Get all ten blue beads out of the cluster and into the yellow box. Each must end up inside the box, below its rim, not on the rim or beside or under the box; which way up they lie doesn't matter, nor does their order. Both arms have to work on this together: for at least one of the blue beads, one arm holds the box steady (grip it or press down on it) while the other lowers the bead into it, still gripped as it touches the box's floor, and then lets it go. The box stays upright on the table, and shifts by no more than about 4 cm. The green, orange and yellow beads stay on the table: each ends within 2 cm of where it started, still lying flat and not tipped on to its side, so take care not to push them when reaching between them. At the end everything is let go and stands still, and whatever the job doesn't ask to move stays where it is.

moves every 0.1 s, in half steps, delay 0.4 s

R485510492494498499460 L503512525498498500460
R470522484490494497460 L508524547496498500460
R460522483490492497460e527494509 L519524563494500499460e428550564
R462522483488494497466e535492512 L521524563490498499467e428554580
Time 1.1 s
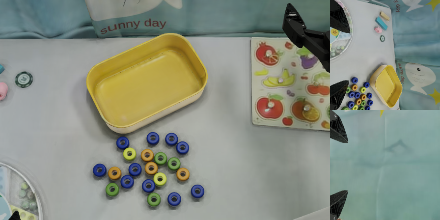C569 R568657371477527594597500523092e594652227 L433661277513561578599500483092e453620150

R462522483489492495481 L521524561488498501482
R458520483488492497490 L525522563488496501491
R460522483488494497500 L531522564486496498500
R460518483490494499500e514494518 L535520565486496498500e474554632
R460520483488492499500e520492520 L537518561486494498500e445520620
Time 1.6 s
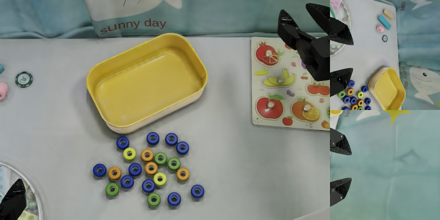C569 R561664367475536590596500527044e598651228 L435668288510567573599499488044e442630164

R464524484489492495500 L530524554482492500500
R459522485490492497500 L536532551476490501500e454502619
R460524483488492497500 L546534550472490501500e455492622
R462524483488494497500 L557536545470490500500e450480615
R460520483488494499500e501494524 L562540536466490500500e453474607
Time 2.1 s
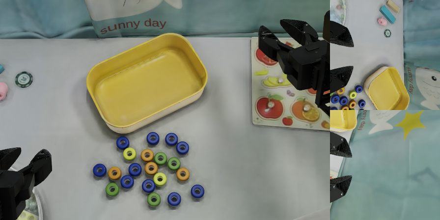C569 R552670362471547583594501533037e599650232 L442675301506576564600497494039e434643192

R458524481488494499500e505494527 L564540522468492500500e471476593
R465522486489494495500 L565532514474494501500
R462526483486492496500 L566526506478494501500
R459520485488492499500 L570522504478494499500e465456572
R464520484490494497500 L559518497480494502500e453440571
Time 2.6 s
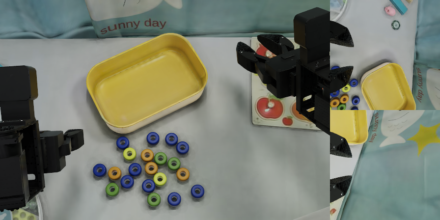C569 R542677357467556576592502538037e597650236 L454682311501588547600496505039e425640216

R467516486492494497500 L541514493483496506500
R473514489492496499500e506492521 L535512490487498505500
R484508496e516492518 L521506496494500501500
R492506499498498498500 L515506496494500501500
R491508495496496498500 L517506496494498501500e493478527
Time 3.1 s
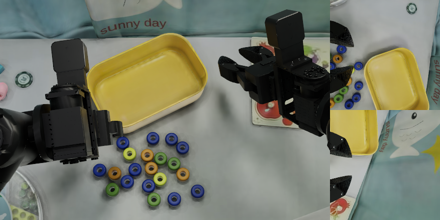C569 R533683353465565567590503543037e595649241 L470687312499596528599497513039e420632233

R487508494 L517504496494498501500e493478525
R488504497 L513502495
R488504497498498500500e512492514 L510502497496500502500
R492504497e516490516 L510502497e496482518
R498504500498498498500 L508502499498498500500e492478519
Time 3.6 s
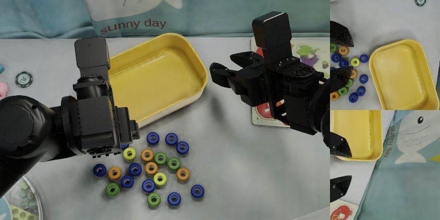C569 R530686351465569564589504545037e596648245 L476689311498598521599499515039e418627241

R494504497 L506502497496498502500
R494504499498498500500 L511502495
R494502497 L508502499
R494500499 Le490478513
R496500500e509494509 Le488478513
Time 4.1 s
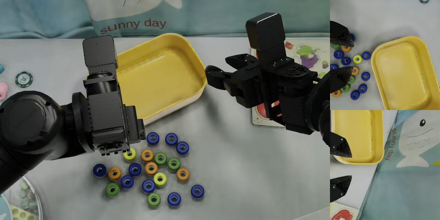C569 R528687350464570562589505546037e597647247 L479689310497598518599500517039e417623245

Re509494509 L494498499
hold
hold
hold
hold
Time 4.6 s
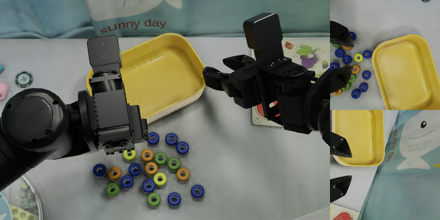C569 R527688350463570561588506546037e597646247 L480690310497598517599500517039e417621248

hold
hold
hold
R490514517 L499518506
R478530532 L497534512
R471538537 L491544511
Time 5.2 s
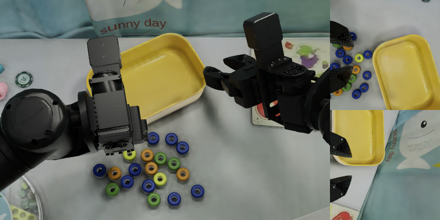C569 R527688350464570561588505546037e598646248 L480690309497598517599500517039e417621248

R471538537 L491546511e501490512
R476536535498502500500 L493542509e500488514
R479530528 L489532511
R481524522e496486530 L491528507
R490512513e509486523 L498516504
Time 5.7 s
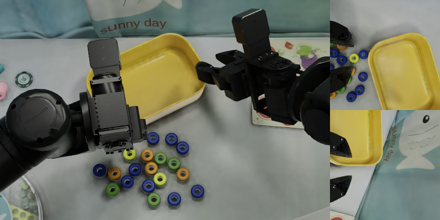C569 R523694356464570561589505546037e595645252 L480696312498598518599499517039e418621248

R499512512 L498514502
R493512511 L498516504e499492510
R491514509 L496516503e499490510
R491510509 L494510503
R493508507e504490515 L496510503
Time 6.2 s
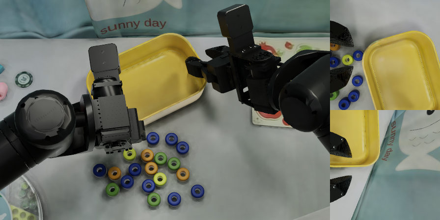C569 R519700362464571561589506545037e592642258 L478702314497598517599500517039e418620250

R493508505e508488515 L496510503
R499510506 L498508504
R497508506 L498508502
R495506505 L500508502
R496502503500500500463 L498506502e499492508
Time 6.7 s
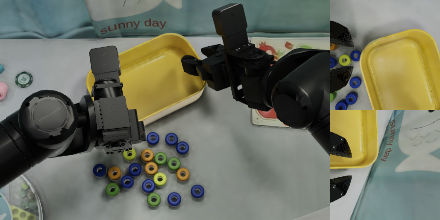C569 R517702365464570561589506545037e591641261 L478705314497598517599500517039e419619251

R496500502500500500463 Le497490508
R496498500500498500474 L496500502
R498500500500498500493 L498502500
hold
hold
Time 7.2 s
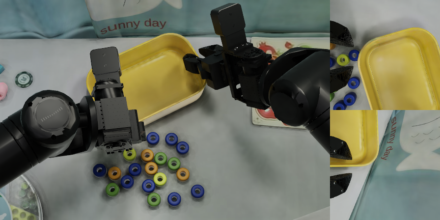C569 R517704366464571561589506545017e591640262 L478707315497598517599500517039e419619252

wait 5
L500512502
L498526504
L500534502
L500534502
L502520500498500500478
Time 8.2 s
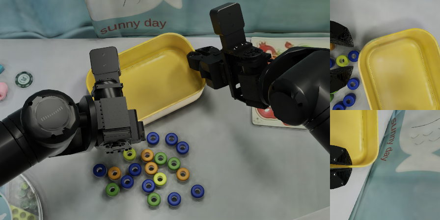C569 R516704366464571561589506546004e590640263 L477707315497598517599500517039e419619252

L500506498498500500478
L496482500500502500484
L490462501500502500492
L494442501500500500492
L502430498502500498492
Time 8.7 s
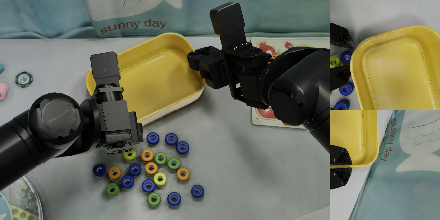C569 R516704366464571561589506546004e590640263 L477713316497598517598500517030e420620253

L511428509
L512428522
L510454519
L509482509
L504498498
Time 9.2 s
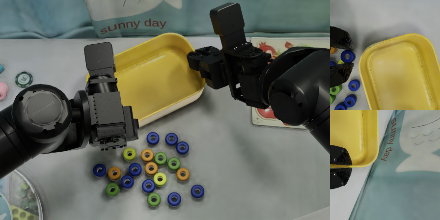C569 R516704366464571561589506546004e590640263 L476702315497599516599500517026e417617252

L504498498
L504498498
L504498498
hold
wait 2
L505500529498502500490
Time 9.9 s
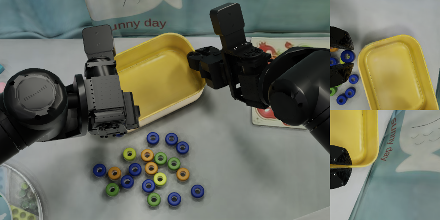C569 R516704366464571561589506546004e590640263 L477695318497598517599500517026e417614255

L509500556496506498490
L509508574498506498490
L508518571498506498490
L506532553498506498490
L499538538
L499538526498502500490
L498522514
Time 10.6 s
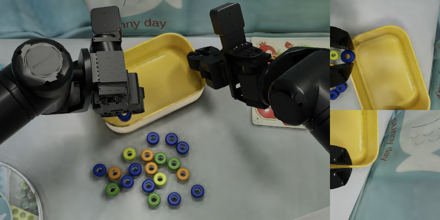C569 R516704366464571561589506546004e590640263 L480696328500599515599498512026e424614261

L495516509
L497522506
L498524504
L498520502
L496516500
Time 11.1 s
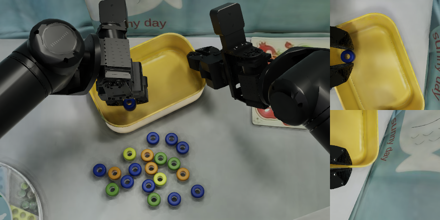C569 R516704366464571561589506546004e590640263 L481703335502599514600496509026e432614268

L498514500
L498514502498502500490
L498514502
L496512503
L496508502
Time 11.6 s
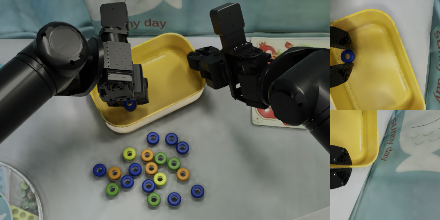C569 R516704366464571561589506546004e590640263 L481707336502599514600496509026e434614268

L496506502
L496504502
hold
hold
hold
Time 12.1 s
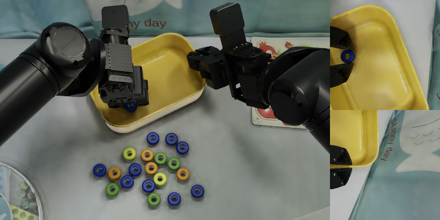C569 R516704366464571561589506546004e590640263 L481710337503599513600496508026e435615269

L498506500
L500508500
L500510500
L500512500
L498512498
L498510498
L500510500
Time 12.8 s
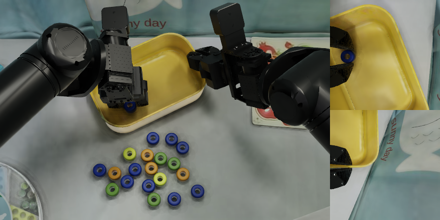C569 R516704366464571561589506546004e590640263 L481711337503599514600496508026e436615269

L500500500
L500500500
hold
hold
hold
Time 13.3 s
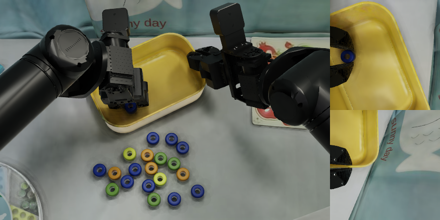C569 R517704366464571561589506546004e590640263 L481713337503599514600496508026e437615269

hold
hold
L500502500
L500502500500500500514
L500502500500500500510
L500502500500500500507
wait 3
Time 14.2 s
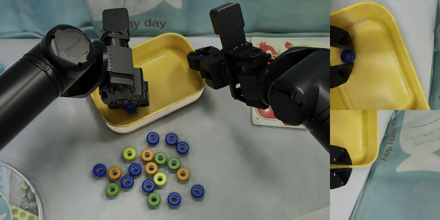C569 R517704366464571561589506546004e590640263 L481713337503599513600496508030e436615269

hold
L501470494
L499440490500502500500
L500446496
Re513492508 L512450485500506500508
Re513490510 L524448467496508500508
L526454471498508500506
R498500500500500500523 L526472469498506500500
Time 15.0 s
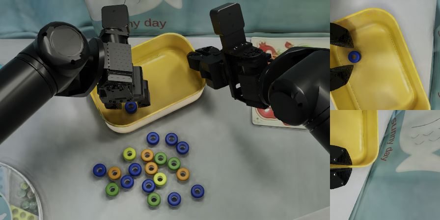C569 R517704366464571561589506546004e591640263 L481707335502599513600497507034e434614268

R498500498500502500523 L535482456498506500500
R511480479500502500540 L542492449498508500500
R521458462500500500532e550500484 L545498447496510500500
R519468474500500500521e541498491 L528500467496506500500
R528468481506504501508 L524500471498504500500
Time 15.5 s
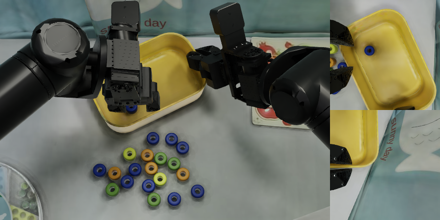C569 R517704366464571561589505546012e593639263 L486697327502599510600498502041e430613267

R537460474512508503500 L526498467498504502500
R544460473512510501500 L531500461496506502500e499492506
R545462475512510501500 L533500462498506500500e499486508
R549458480514510504500 L529498463500506502500
R552462482512510503500 L527500463498506502500
